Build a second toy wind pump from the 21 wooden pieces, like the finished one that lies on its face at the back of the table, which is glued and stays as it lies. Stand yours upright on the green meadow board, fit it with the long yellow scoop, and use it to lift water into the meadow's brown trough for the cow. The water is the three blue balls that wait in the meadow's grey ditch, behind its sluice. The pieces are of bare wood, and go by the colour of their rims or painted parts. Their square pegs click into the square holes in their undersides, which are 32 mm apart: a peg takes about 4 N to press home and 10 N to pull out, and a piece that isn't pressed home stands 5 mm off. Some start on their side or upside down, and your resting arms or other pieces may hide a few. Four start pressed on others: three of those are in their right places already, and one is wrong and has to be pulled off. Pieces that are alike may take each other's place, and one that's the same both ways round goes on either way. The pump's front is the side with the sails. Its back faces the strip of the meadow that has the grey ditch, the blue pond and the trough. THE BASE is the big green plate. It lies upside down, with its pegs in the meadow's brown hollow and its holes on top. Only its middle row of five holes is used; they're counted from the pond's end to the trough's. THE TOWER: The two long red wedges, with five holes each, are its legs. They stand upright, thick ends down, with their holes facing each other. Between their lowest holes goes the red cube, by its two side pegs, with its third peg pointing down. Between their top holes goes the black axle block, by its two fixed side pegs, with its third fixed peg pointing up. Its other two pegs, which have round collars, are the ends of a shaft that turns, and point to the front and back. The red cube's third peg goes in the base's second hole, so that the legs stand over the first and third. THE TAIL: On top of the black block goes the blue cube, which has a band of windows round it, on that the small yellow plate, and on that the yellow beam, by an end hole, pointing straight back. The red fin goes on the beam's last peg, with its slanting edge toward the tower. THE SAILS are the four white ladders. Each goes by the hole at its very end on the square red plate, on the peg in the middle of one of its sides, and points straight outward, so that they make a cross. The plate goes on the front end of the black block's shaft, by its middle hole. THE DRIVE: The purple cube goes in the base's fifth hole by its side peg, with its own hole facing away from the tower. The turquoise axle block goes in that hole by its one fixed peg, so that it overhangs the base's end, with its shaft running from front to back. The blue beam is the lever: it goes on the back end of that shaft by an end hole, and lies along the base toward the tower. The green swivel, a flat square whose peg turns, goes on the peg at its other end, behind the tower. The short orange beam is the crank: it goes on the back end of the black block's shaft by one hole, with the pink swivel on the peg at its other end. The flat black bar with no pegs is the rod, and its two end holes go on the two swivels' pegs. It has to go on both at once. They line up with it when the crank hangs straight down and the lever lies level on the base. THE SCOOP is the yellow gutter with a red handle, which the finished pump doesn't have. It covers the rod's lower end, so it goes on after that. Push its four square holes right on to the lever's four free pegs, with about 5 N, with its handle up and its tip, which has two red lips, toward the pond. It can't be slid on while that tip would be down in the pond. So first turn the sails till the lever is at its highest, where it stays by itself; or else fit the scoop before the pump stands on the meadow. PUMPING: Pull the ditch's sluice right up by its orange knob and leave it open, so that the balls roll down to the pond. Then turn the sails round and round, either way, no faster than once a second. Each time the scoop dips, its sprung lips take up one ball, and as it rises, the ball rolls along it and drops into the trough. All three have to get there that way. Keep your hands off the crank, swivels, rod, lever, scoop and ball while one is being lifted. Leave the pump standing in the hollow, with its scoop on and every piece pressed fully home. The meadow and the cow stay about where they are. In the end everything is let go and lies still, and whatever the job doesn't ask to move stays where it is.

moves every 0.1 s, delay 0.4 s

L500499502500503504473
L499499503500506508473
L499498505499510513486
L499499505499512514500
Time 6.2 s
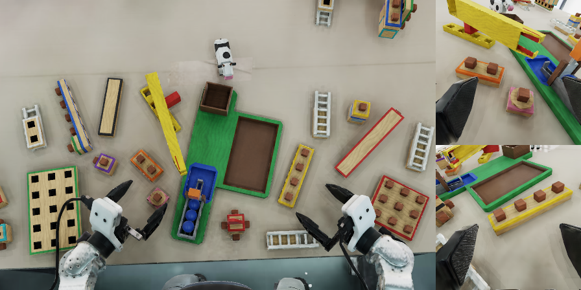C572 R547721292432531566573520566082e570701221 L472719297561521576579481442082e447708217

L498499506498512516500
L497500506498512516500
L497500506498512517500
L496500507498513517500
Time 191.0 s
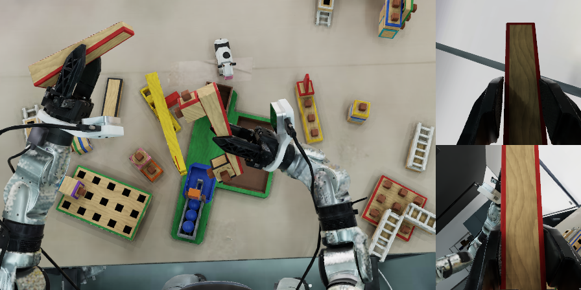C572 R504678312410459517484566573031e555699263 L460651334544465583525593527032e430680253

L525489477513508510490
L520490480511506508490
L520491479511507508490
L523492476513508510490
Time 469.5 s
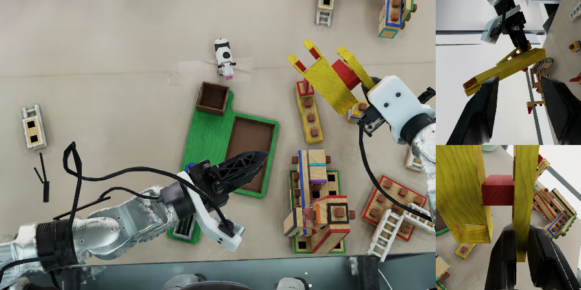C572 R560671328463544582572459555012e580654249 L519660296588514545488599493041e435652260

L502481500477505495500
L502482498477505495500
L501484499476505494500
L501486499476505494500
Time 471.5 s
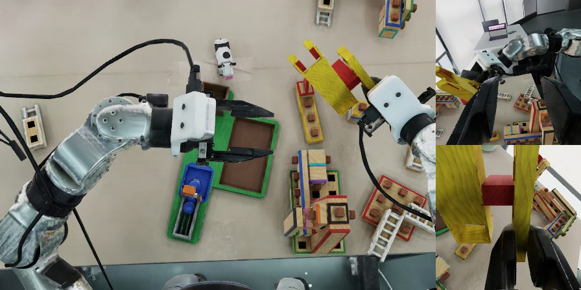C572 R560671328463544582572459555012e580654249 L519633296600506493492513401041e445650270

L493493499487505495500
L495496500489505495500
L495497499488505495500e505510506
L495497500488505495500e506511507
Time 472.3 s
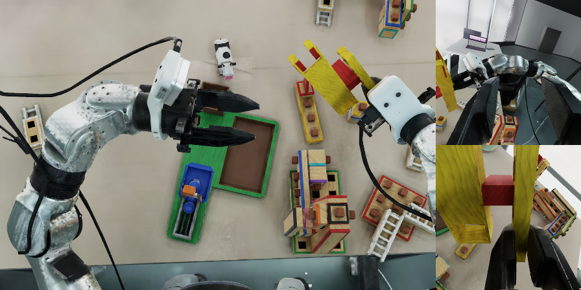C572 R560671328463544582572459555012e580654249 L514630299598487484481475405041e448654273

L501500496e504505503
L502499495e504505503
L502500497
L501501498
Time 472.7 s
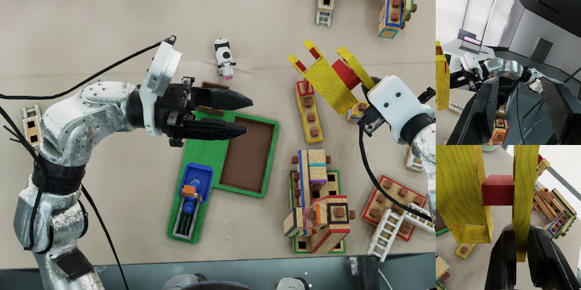C572 R560671328463544582572459555012e580654249 L512629301597480484477464409041e449656274

L502501498
L501501498
hold
hold
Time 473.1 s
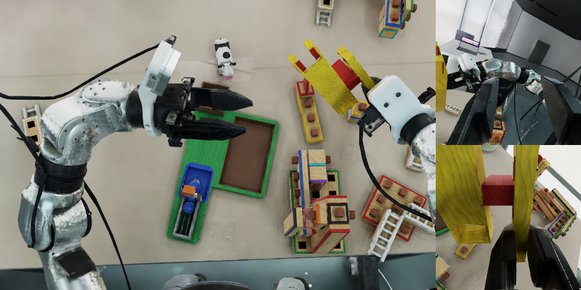C572 R560671328463544582572459555012e580654249 L512629300596478483476463410041e450657275

R500499500e500500500
R501496500501499499490e500499499
R502491499503499498490e500497498
R503486499504499497490e500495496
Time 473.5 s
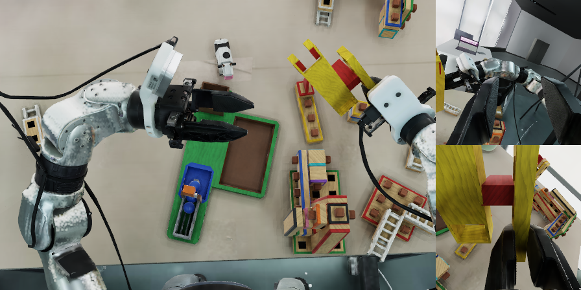C572 R560671328463544582572459555012e580654249 L512629299596479482475464410041e450657275

R504484497505498495490e501493495
R504481496505498494490e501493494
R508479494506498493490e501492492
R509476492507498493490e501492491
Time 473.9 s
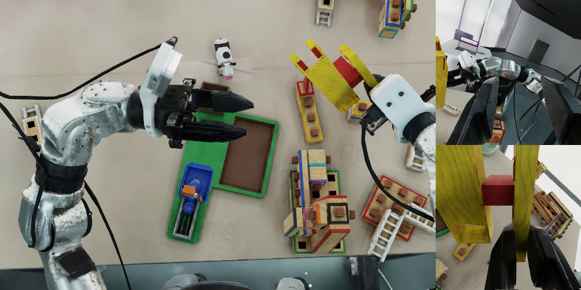C572 R560668328463542583572457554012e580653248 L512629299596479482475464410041e450658275

R511475490508498493490e502493488
R514475488508499492490e502494487
R514474486508499492490e502495486
R516474484509500493490e503497485
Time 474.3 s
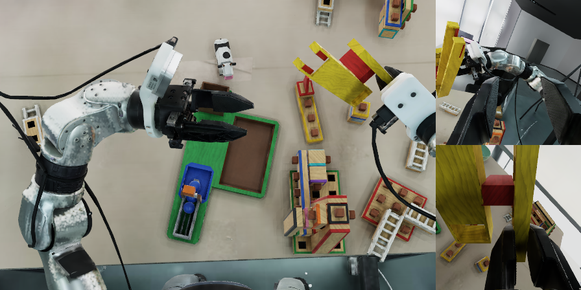C572 R562658327463536586568447551012e581650246 L512629299596479482475464410041e450658275

R517476482509500494490e503499484
R517477480509500495490e504502483
R515478478509499496490e504506484
R517485477509499497490e505511485
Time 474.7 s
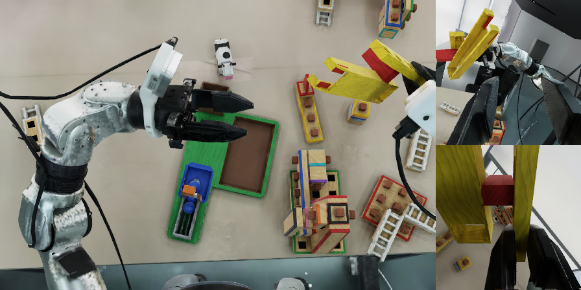C572 R567646322465527590562435544012e582648240 L512629299596479482475464410041e450658275

R519497479506499498490e506515487
R519509483503498499490e506518490
R514514486502497499490e505519493
R511515487503496500490e505521495
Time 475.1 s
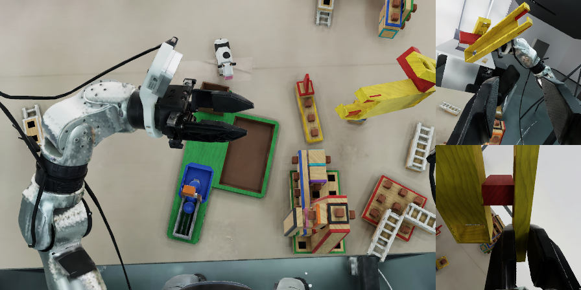C572 R573633313466512593559426531012e583649234 L512629299596479482475464410041e450658275

R505517490503494501490e504523499
R498518494503491501490e503523503
R493520498503489501490e502523507
R488522502503488500490e501523511
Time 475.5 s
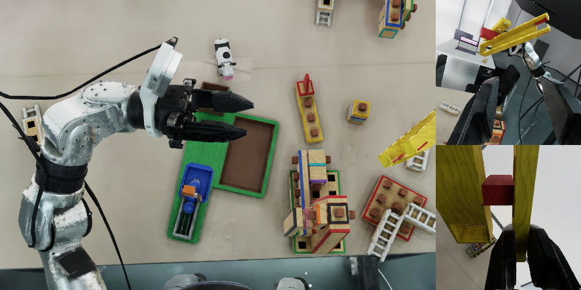C572 R581630303465498593561423521012e585656229 L512629299596479482475464410041e450658275

R482522505503487500490e500522514
R475521508503485499490e499520518
R469518510503483498490e497518521
R464515511504482497490e496515524
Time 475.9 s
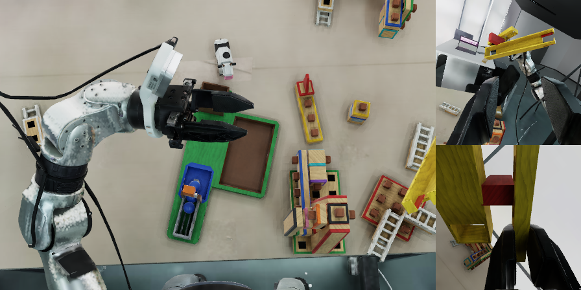C572 R583632299457486589562424518012e587665229 L512629299596479482475464410041e450658275

R461514511504482496490e495512524
R458512510504482494490e494510524
R456509509504483493490e493507525
R456507507504483492490e492505524
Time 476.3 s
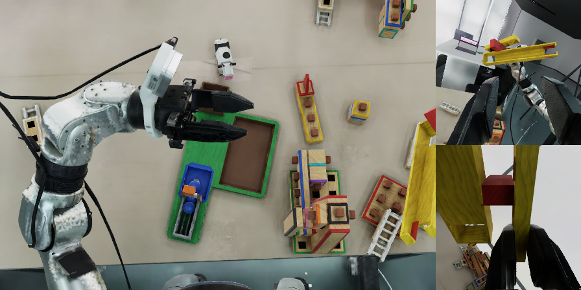C572 R577637300442473577562425521012e586675237 L512629299596479482475464410041e450658275

R456506505505484492490e492502523
R457504502505485491490e492500521
R460504501504486491490e492499519
R463503500504488491490e493497517
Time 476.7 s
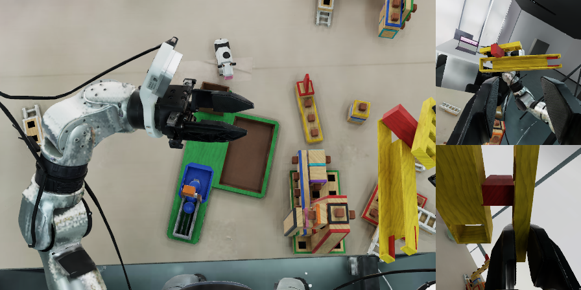C572 R565638302427467559556421526012e583679246 L512629299596479482475464410041e450658275

R468503499504489492490e494497513
R473504499503492493490e495497510
R479503499502494494490e497497507
R485504499501496494490e499497504
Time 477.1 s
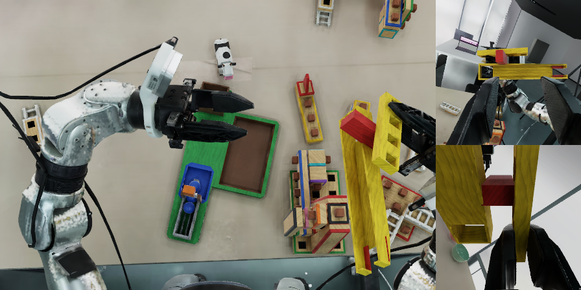C572 R553637303416466542547416527012e579680255 L512629299596479482475464410041e450658275

R490503498500497495490e500497501
R493504499499499496490
R495503500499499497490
R495503500499499497490
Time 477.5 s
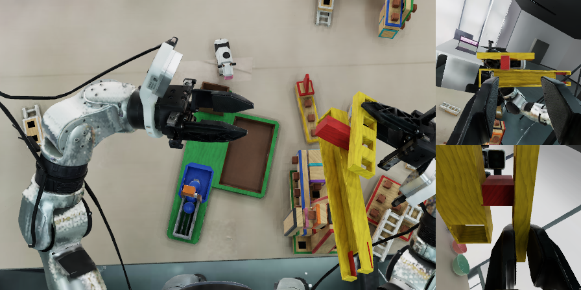C572 R546637303411467532541413527012e577680259 L512629299596479482475464410041e450658275

R495503500499500497490
R495503500499500496490
R496502500499500497490
R498502500
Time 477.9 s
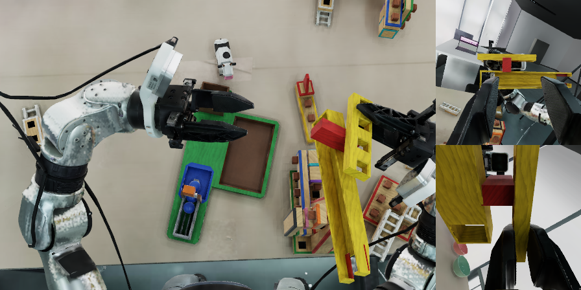C572 R545637302410468531540412527012e577680259 L512629299596479482475464410041e450658275

hold
hold
hold
hold
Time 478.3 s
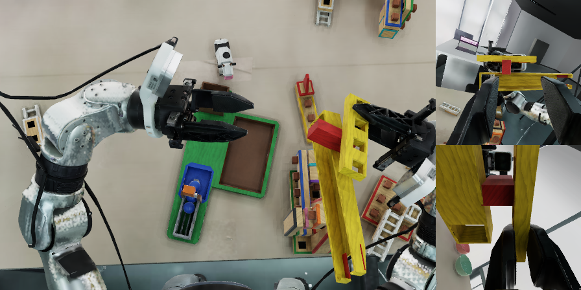C572 R544638302409471531538412528012e577680259 L512629299596479482475464410041e450658275

L512498501501500500493
L524497502501500500493
L528495503
L524495505
L519496505e518502506
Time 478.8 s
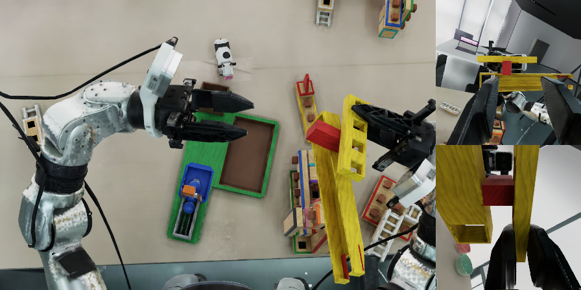C572 R544638302409471531537412528012e577679259 L513629300596479482475464410039e450658275

L515497504e515503505
L510498502
L507500502
L508501499
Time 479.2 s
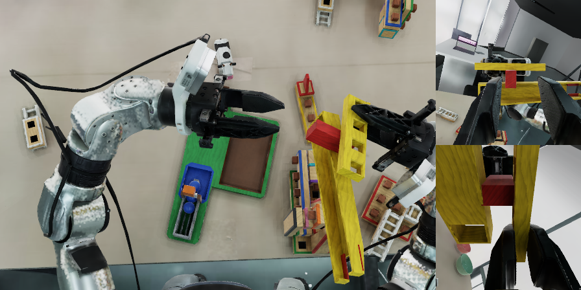C572 R544638302409471531537412528012e577679259 L522628300596479480474464410034e456657277

L508501498
L508501498
L508500498
L506499498
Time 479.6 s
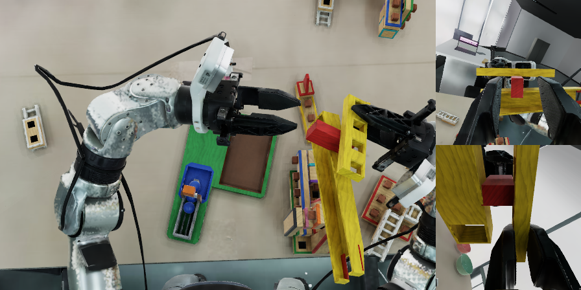C572 R544638302409471531537412528012e577679259 L526628301596479482475464410034e460658279

L503499499
L501498499
L500499499
hold
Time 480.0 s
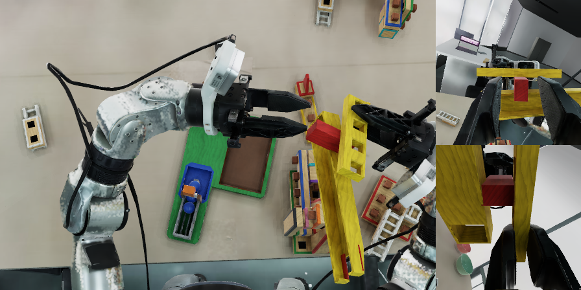C572 R544638302409471531537412528012e577679259 L529629300596480482476464410034e462659279

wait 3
L507501494501501499500
L512503491501502498500
L514503489501503498500
L510501492
L507501495
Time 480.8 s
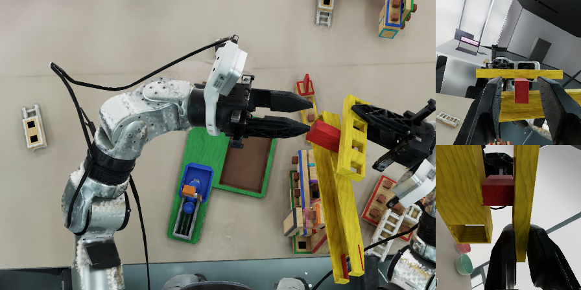C572 R544638302409471531537412528012e577679259 L530629300596480482476465410034e462659279

L506503496
L506503496
L506503496
L506502496
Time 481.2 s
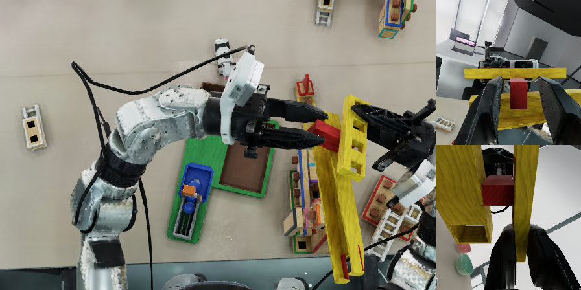C572 R544638302409471531537412528012e577679259 L534631297595479479473466410034e464661280

L507502496e508508501
L505501497e507507501
L502502500
L500502500
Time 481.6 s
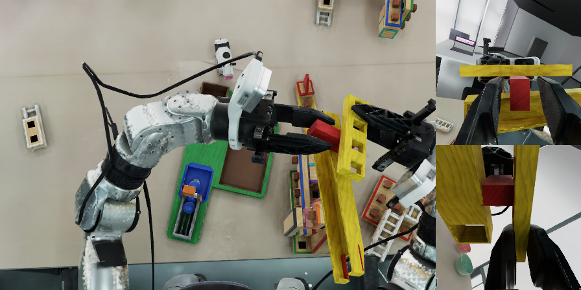C572 R544638302409471531537412528012e577679259 L537632296595479479473466410034e465663280

hold
hold
L500502502
L500501501
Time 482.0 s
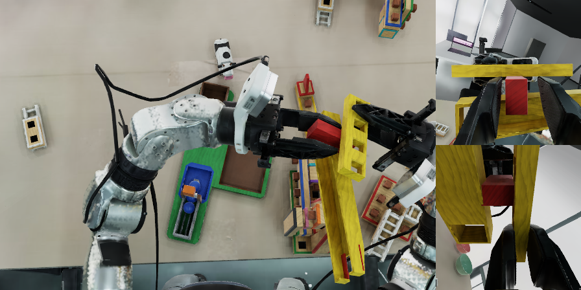C572 R544638302409471531538412528012e577679259 L538632295595477478471466411034e467665280

hold
L500500500500500500466
L500500500500500500466
L500499499500501500481
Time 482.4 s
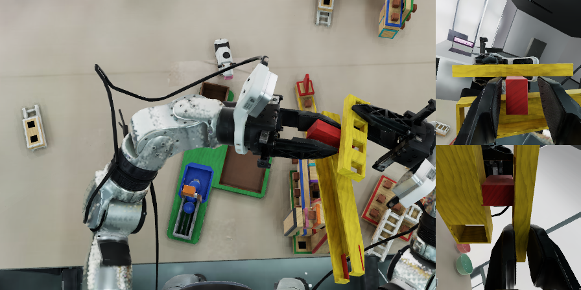C572 R544638302409471531538412528012e577679259 L538633295595478479472466410034e467665280

R501499502 L500498498500502499486
L500498498500501499486
L500498497501501500486
L500498497
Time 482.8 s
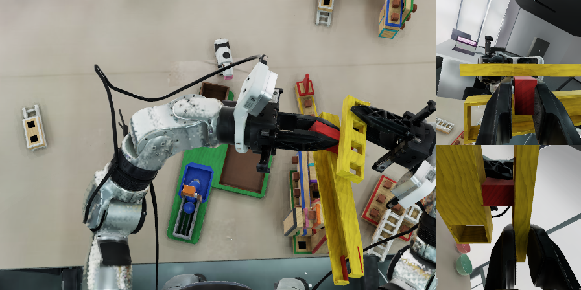C572 R543638302409472530537411527012e577679259 L538633296596479481474466410015e467665280

L500499497
L500499497
L500499497
L500499498
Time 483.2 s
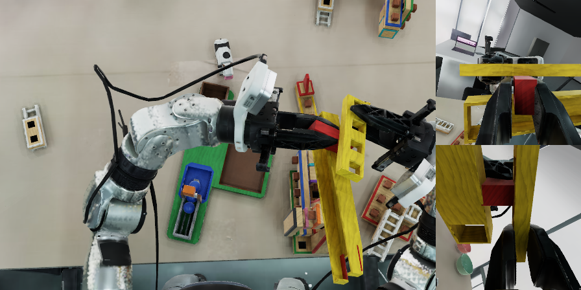C572 R543638302409472531537411528012e577679259 L538633296596478480474466410015e467665280

L500499498
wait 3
R501501500500500500521
R501501500500500500521
R500501500500500500516
R498500498 L501502506
R499500498 L500502505
L500501504
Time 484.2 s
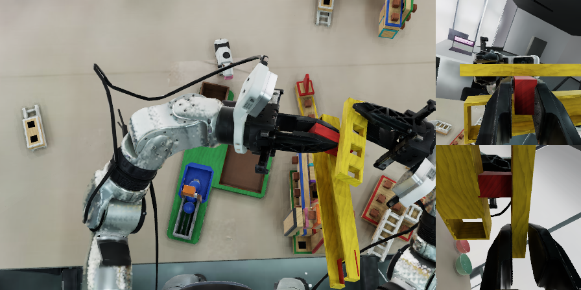C572 R544638303409471531538412528023e577679259 L538633294595478477471467410015e467665280

L500501503
R512506495499500500500 L498502503501499504490
R525512490498500500500 L497502504503500508490
R523508491 L498503503503500508490
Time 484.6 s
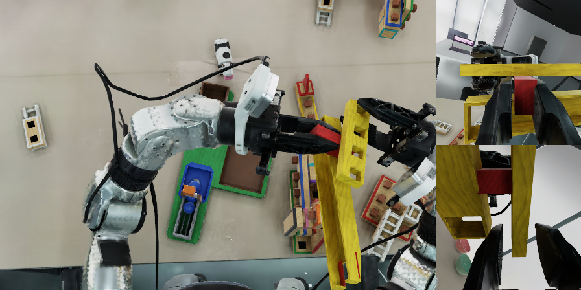C572 R544638303409471531538412528032e577679259 L538633294595479478472467410015e467664280

R519515493494501501500 L499507504503499510490
R517526496488502500500 L497510505504499513490
R514525496488502500500 L497509505505499512490
R510524497487502500500e508501479 L496517506505499514490
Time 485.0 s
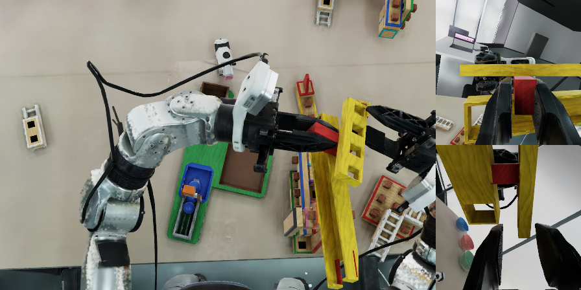C572 R547641301409473532537412530032e578680257 L538632295596482478473467410015e466662280

R509530498484502500500e508500477 L496524506505499516490
R506524499487501501500 L496520506505499514490
R504524500487501501500 L496525506505499514490
R505530501484502501500 L495531507506499516490
